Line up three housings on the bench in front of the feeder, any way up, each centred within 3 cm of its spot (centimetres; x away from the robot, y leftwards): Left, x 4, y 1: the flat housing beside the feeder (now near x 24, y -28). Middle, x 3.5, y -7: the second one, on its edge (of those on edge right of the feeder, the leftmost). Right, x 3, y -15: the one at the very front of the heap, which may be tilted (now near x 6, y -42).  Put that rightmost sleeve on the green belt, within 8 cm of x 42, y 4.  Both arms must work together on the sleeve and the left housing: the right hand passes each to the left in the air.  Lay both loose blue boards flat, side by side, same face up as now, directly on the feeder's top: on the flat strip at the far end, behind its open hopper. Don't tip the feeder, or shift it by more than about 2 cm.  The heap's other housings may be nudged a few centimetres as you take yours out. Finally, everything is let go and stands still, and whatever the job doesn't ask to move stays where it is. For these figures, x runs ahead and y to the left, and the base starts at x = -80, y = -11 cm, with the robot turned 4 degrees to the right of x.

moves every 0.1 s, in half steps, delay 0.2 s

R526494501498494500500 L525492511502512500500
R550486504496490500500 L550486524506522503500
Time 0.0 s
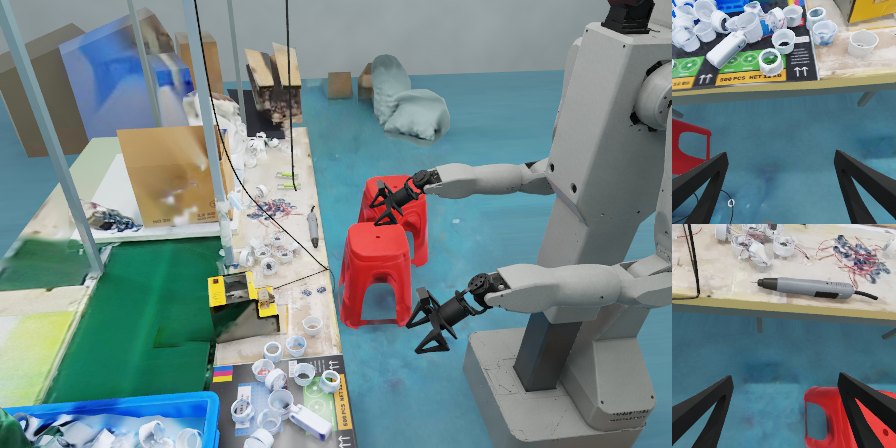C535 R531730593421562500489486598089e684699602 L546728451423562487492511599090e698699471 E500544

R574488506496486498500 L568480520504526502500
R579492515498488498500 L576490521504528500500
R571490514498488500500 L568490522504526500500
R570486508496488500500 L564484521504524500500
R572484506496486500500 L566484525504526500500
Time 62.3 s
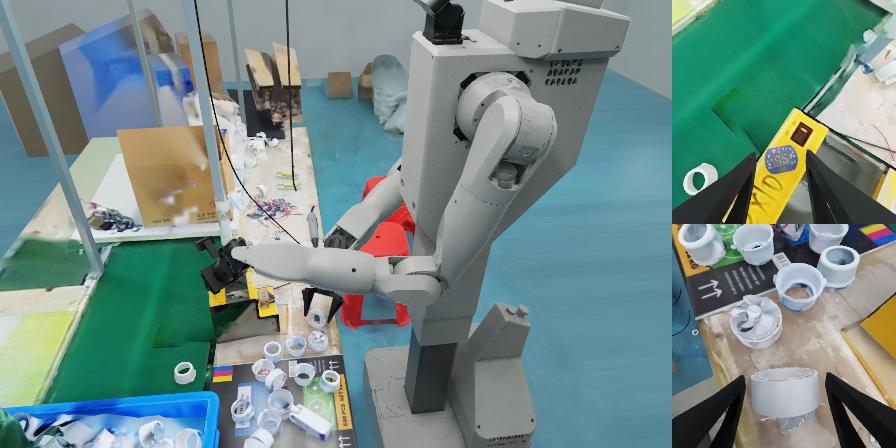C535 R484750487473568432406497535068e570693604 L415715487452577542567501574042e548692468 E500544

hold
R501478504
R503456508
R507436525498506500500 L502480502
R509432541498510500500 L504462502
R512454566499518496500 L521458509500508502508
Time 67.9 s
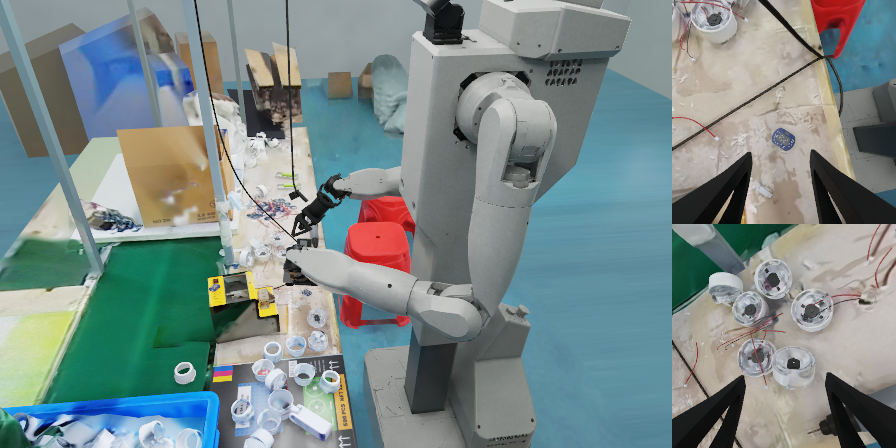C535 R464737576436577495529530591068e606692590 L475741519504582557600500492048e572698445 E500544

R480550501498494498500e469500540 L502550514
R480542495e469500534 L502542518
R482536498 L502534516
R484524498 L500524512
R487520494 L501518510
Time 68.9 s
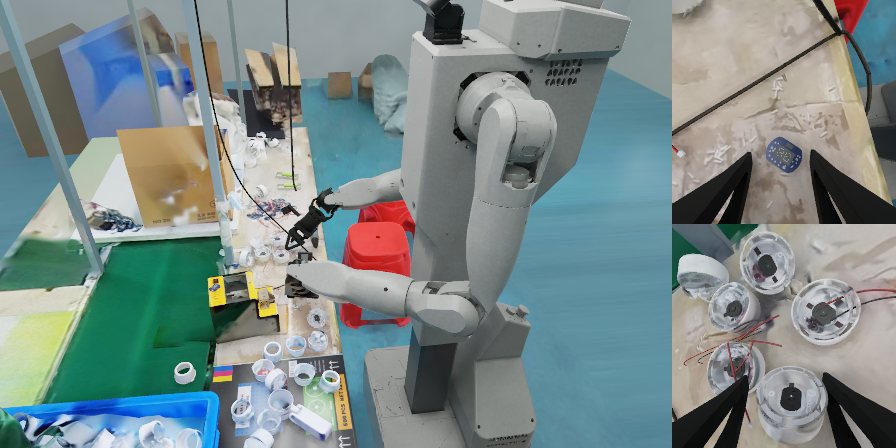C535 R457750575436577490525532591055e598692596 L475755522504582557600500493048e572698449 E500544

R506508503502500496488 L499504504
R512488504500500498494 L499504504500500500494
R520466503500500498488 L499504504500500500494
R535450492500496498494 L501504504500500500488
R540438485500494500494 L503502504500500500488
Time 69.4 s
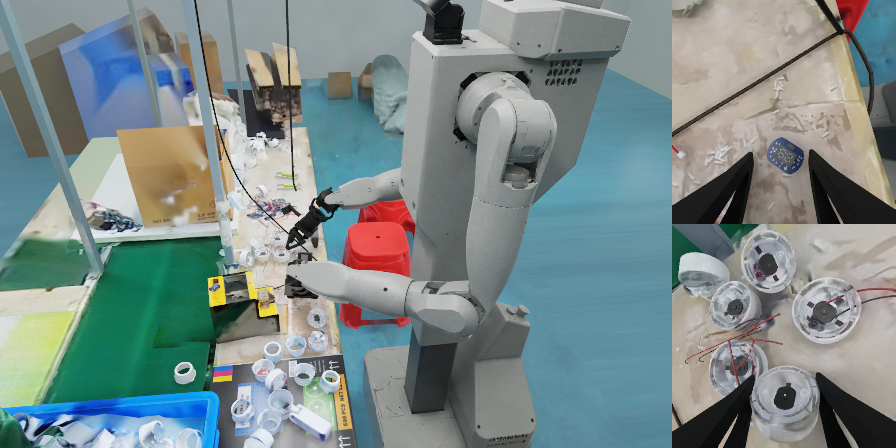C535 R459749574438578491525531592051e599691598 L474755522503582557600501493042e571698449 E500544

R534452484498494500494 L503502504500500498488
R542462475498492500504e530478534 L504502502500500498488
R548462470500490500500e533474543 L504504502500500498494
R545460478502490500500 L504502502500500500494
R545466465500488500500 L502486498500500500494
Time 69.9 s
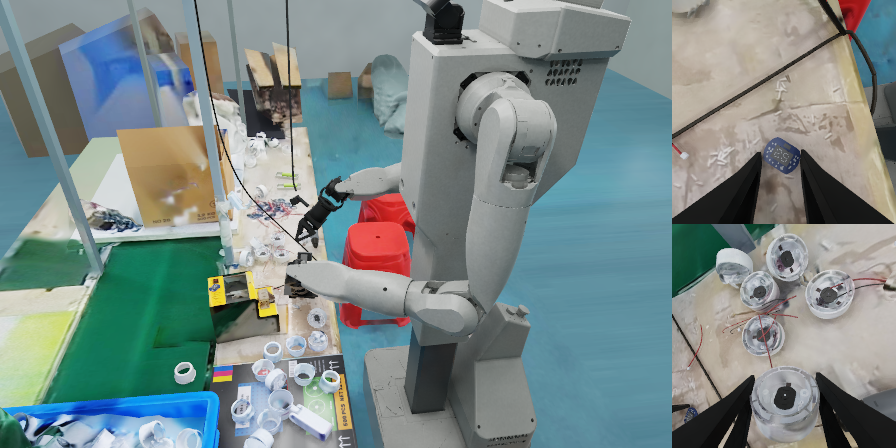C535 R468736571438578488520530593051e607688602 L474755522503582557600501493032e571698449 E500544

R548470454500486500500e524476529 L503470492500500500504
R542472453498488500500e518478535 L501464490
R538478456500488498500 L488452482500496500500
R532478456502488500500 L479440473500492500500
R528480453500488502500 L477440475500492502504
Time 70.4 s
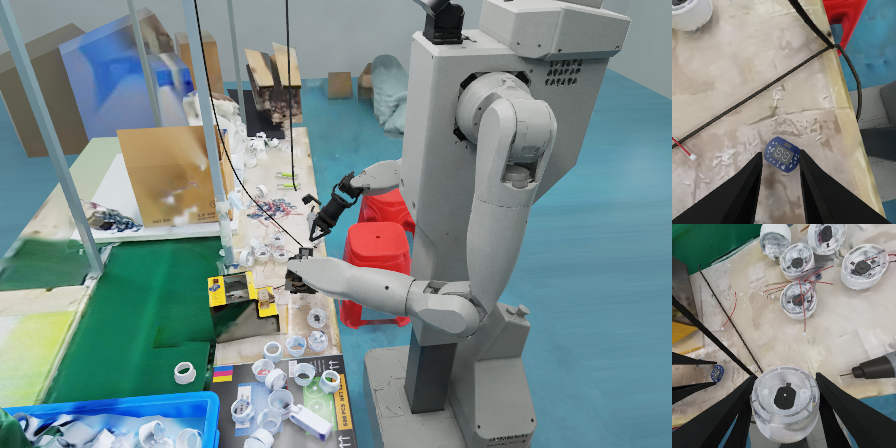C535 R480731561441579481511531594051e612683609 L475750522504582557600500492031e572698448 E500544

R525486445498486500500e493492523 L475444475500490500500
R521494450500488500500e485494526 L467442474500486500500
R517492450500486502500 L459436471500486502500
R504488468500492502500 L472456482500492502500e482494482
R500492468500494502500 L470460480500490502500e480494479
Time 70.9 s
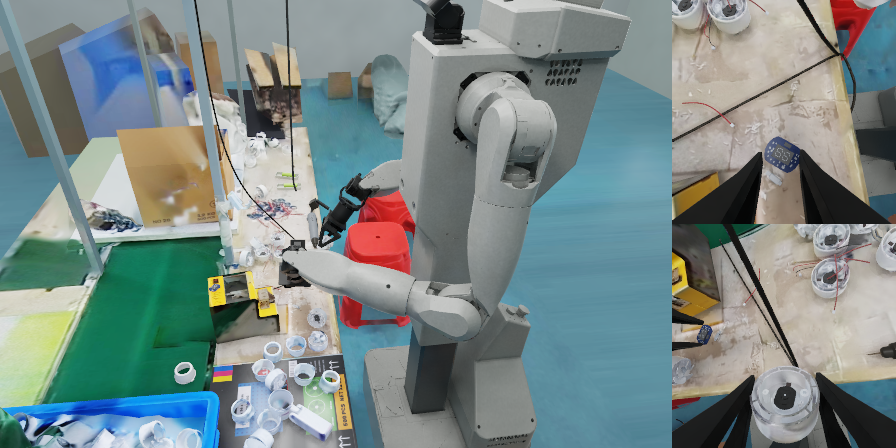C535 R486729548444579475501531595051e612681613 L468735514498582557600500503031e570697444 E500544

R504498454498492502500e477508505 L465454471500486500500
R505500444498488500500e473508507 L456444466500484502500
R501500464500492500500 L471460478502490500500
R494504471500494502500 L464460479502488502500
R494508465500494502500 L459458473500484500500
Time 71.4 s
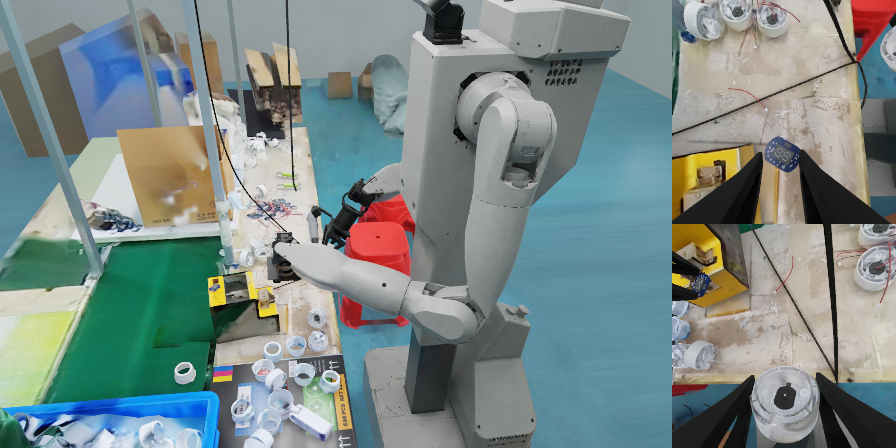C535 R488728537446578470494532594051e608682613 L460726508492582556599501512031e565696441 E500544

R496512453500492500500 L450450465500482500500e468490484
R497506463498494500500e474510501 L465464477500490500500e474490483
R490504468500494502500e469510502 L459464473500488502500
R488508464500494502500 L452466464500482502500
R489514460500492500500 L445464461502480500500
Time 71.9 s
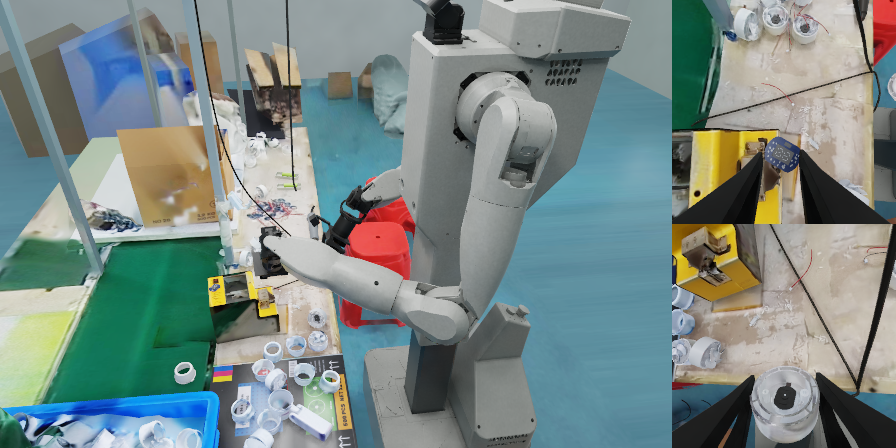C535 R487731529447578468489531594051e603685612 L450716501485582555597501525031e559694439 E500544

R491506475 L463476477502488500500
R491504473498496502500 L459480475500488502500
R493510463498494502500 L450480467500484502500
R492514455498494500500e467514488 L440480462502480500500
R490506468e470510496 L457486474502486500500
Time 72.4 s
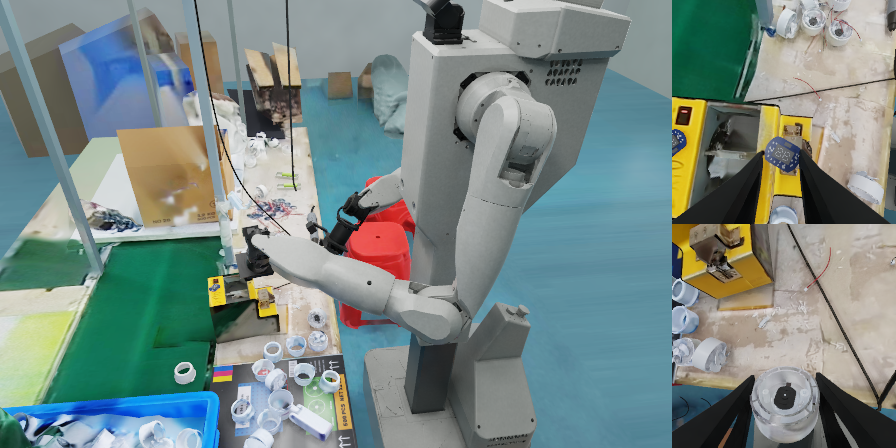C535 R486735524448579467484530594051e598687610 L441712493479582553593501536030e554692439 E500544

R484500480500498502500 L455488474500486500500
R490504481500496502500 L451496472500484500500
R493508479 L450498469502484500500e476496531
R492506481 L457496470502486500500e480498532
R494500485 L477494493502492500500
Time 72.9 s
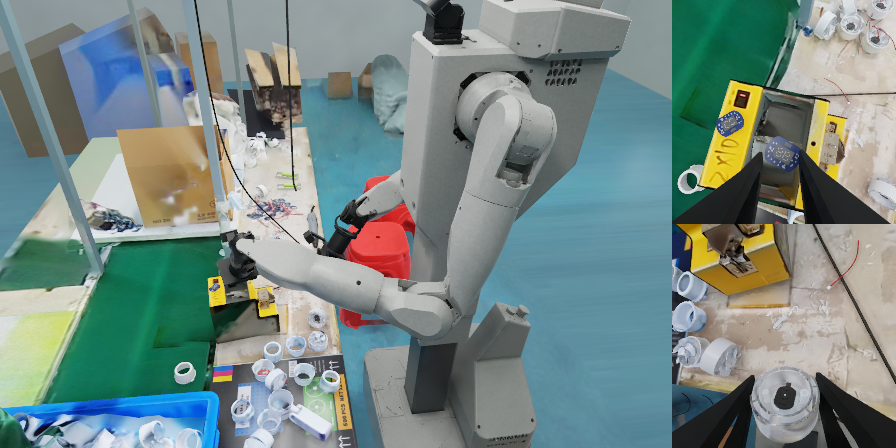C535 R484738518449579465482530594051e593689608 L429711484472582549587501549030e549691441 E500544

R494498483498498500500 L482498500500496500500
R496500481e482502502 L481502493500494500500
R496502481498496502500e481502504 L477504487500492500500e489500525
R494500487 L481498491502494500500e490500529
R495502491 L484498496502494500500
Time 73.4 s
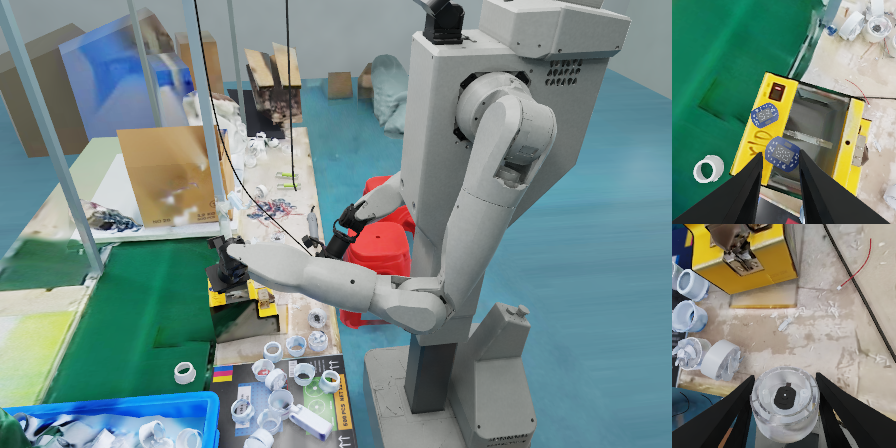C535 R484738512450578463480531593051e591690607 L423711479468583546583501555030e546690445 E500544

R495502493 L488500500
R495500491 L486500496502496500500
R493498489 L485498494
R495498491498498500500e486502502 L489498494500496500500e493500525
R497498496e487500506 L492496499e495500526
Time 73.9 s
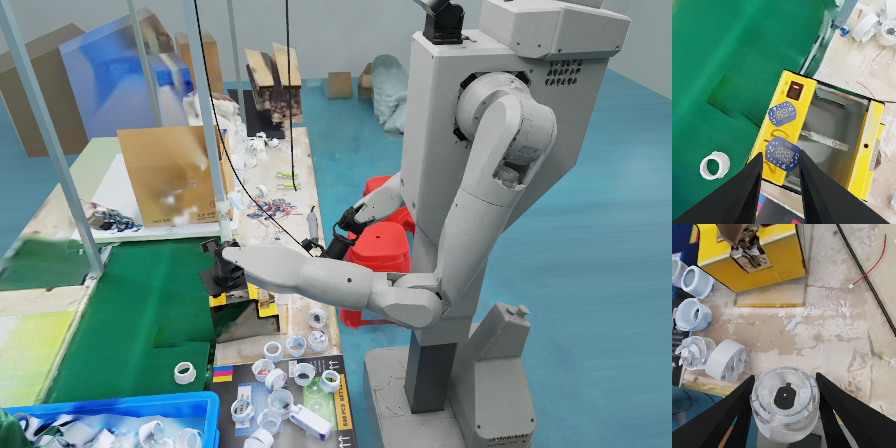C535 R483740513450578463479530593051e589691607 L420712478467582546582501558030e544690448 E500544

R497496496 L497496508
L500498512
hold
hold
hold
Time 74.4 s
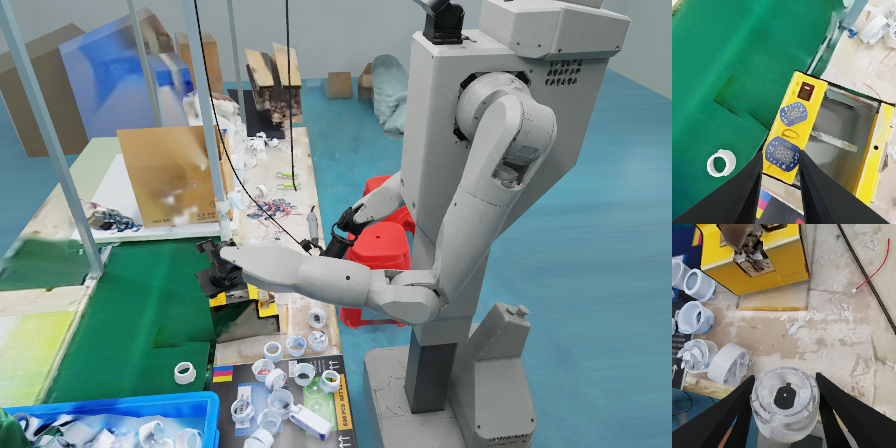C535 R482739512450578463479531593051e588691607 L419711477466583545581501559030e543690451 E500544

hold
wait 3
R496520498 L500508498
R494540497 L499516496500496500500
R494552497 L499520494
R492552497 L499518496
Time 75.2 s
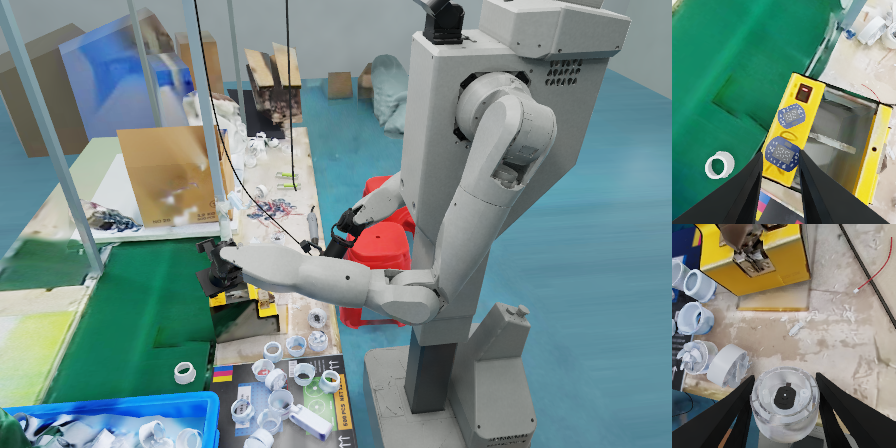C535 R482743511450578462479532592051e587691607 L419712478466582545581501559030e543690452 E500544

R492538497 L501518496e505504523
R494526497 L500514498500498500500e505504525
R498514500 L500510502
R502512500 L501510506
R504510502502500498518 L502508500
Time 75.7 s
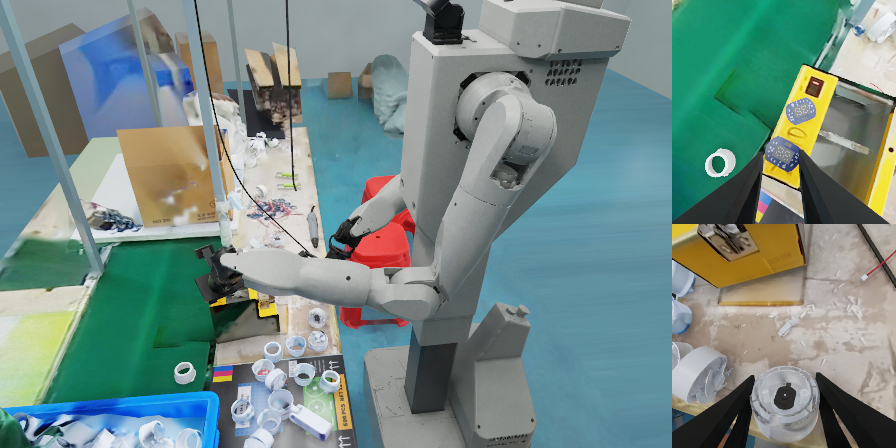C535 R479750511449577462479532592051e585692606 L418715476465582545580501560030e544691455 E500544

R504508502502500498518 L500504498500498500504
R504508502502500498512
R504502499
R504502499
R504502499
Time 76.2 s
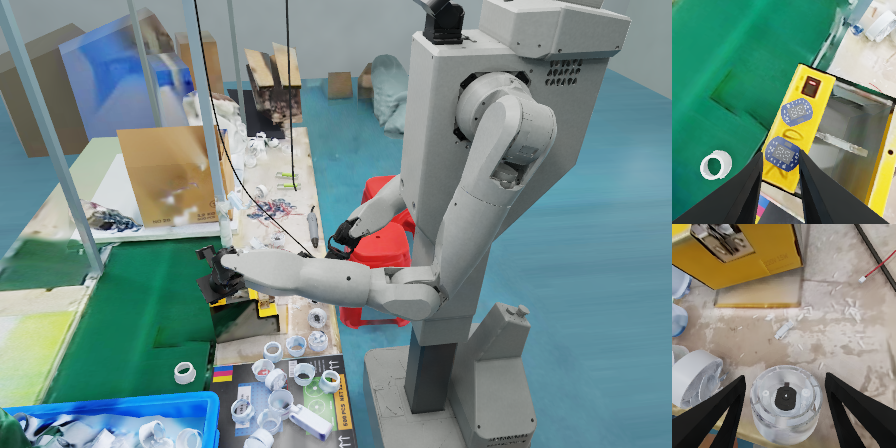C535 R479751511449577462479531593067e585692606 L418716477465582545580501560030e544691455 E500544

R504502499
R504502499 L500500500500500500514
L500500500500500500511
L500498500500500500507
hold
hold
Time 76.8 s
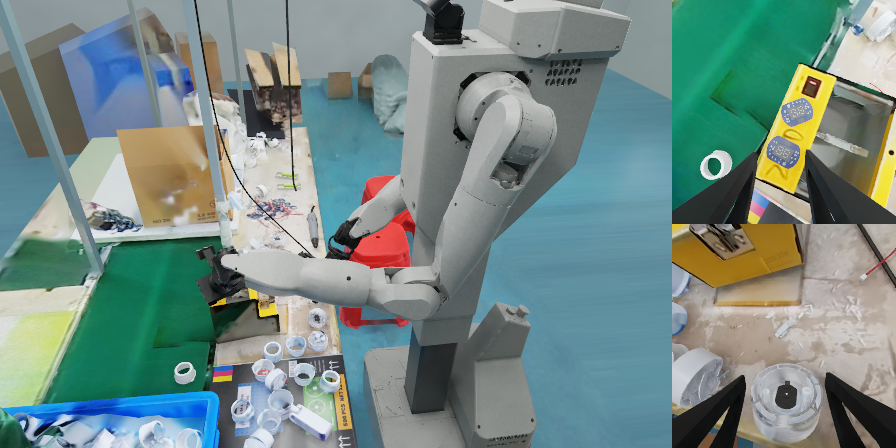C535 R480751511449578463479531593067e586692606 L418716477465582545580501560040e544691455 E500544

hold
R501484506
R505468511
R510448517 L500482498
R511436524 L500464498
R516432530 L506444489
R522434529 L510434481
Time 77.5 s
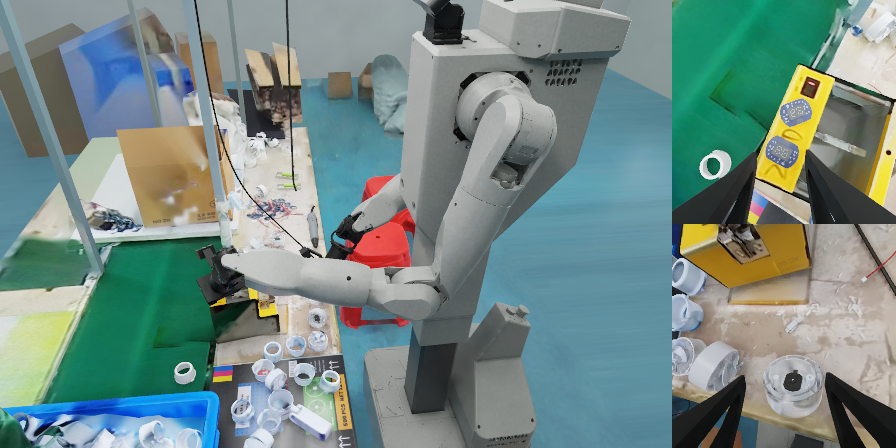C535 R482741513450578462479531593067e589690608 L420713478466582547580499560040e544691454 E500544

R527444522 L512436469
R526452517 L513448465e501498480
R515474512 L509472477e501500494
R505492507 L501490490
hold
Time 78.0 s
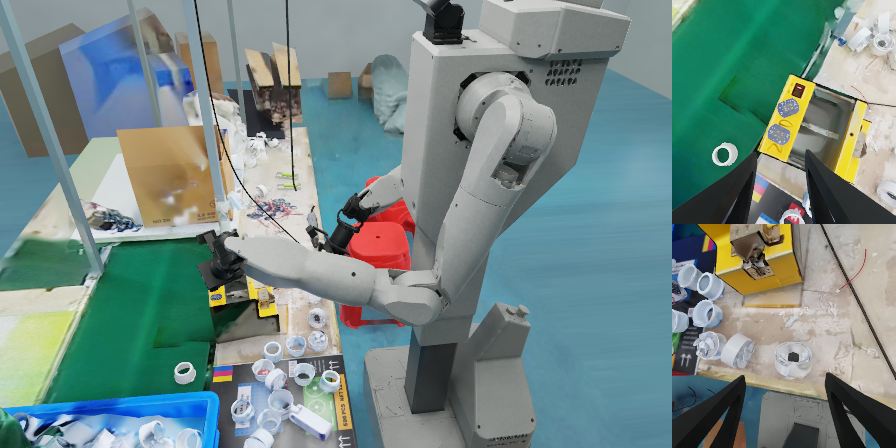C535 R487729517449577462479532592067e592688612 L422700472465582546580501561040e544690450 E500544

hold
R499502504
hold
hold
hold
hold
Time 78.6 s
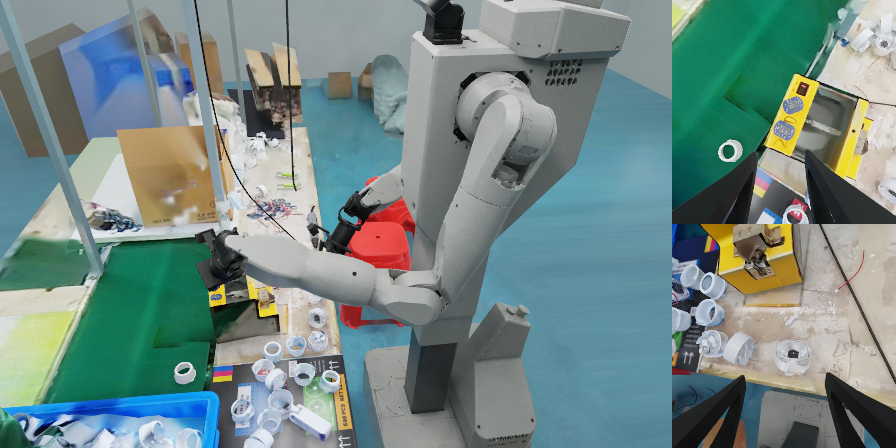C535 R487729517450578462479531593067e593687613 L422700472465582546580501560040e544690450 E500544

hold
hold
hold
hold
hold
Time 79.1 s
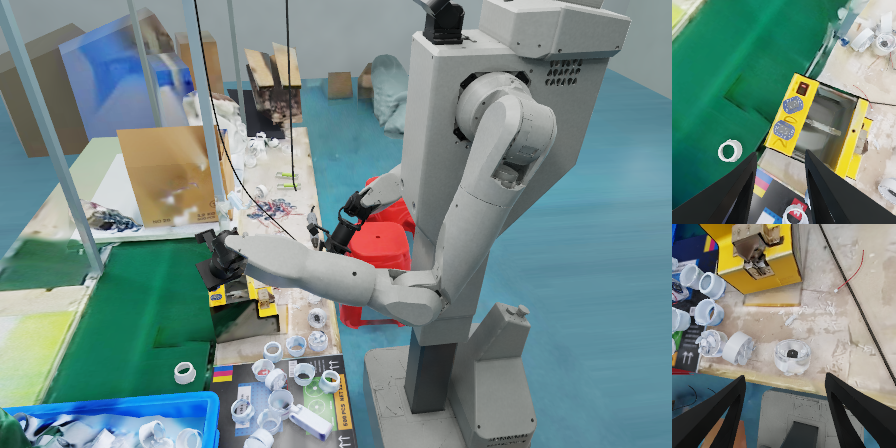C535 R487729517450578462479531593068e593687613 L422700472465582546580501560040e544690450 E500544

hold
hold
hold
hold
hold
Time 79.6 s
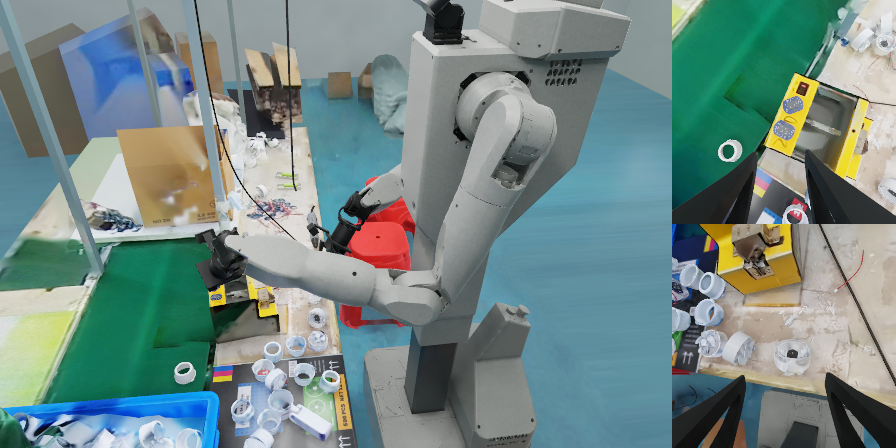C535 R487729517450578462479531593068e593687613 L422700472465582546580501560040e544690450 E500544

hold
hold
hold
hold
hold
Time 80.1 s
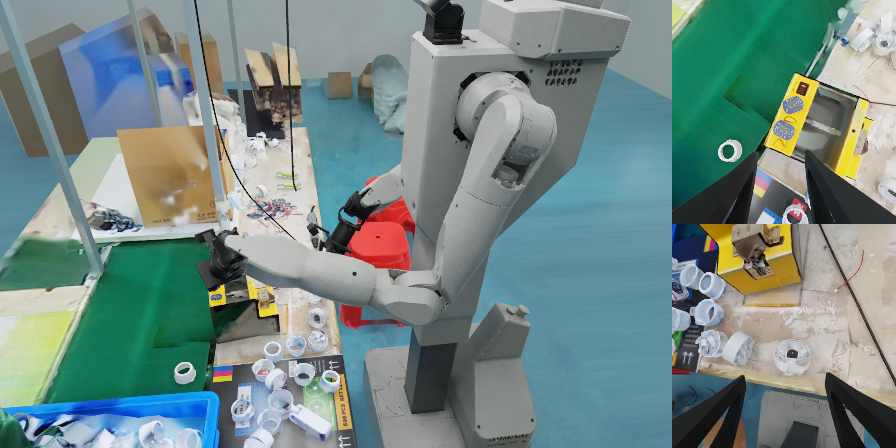C535 R487729517450578462479531593068e593687613 L422700472465582546580501560040e544690450 E500544

done
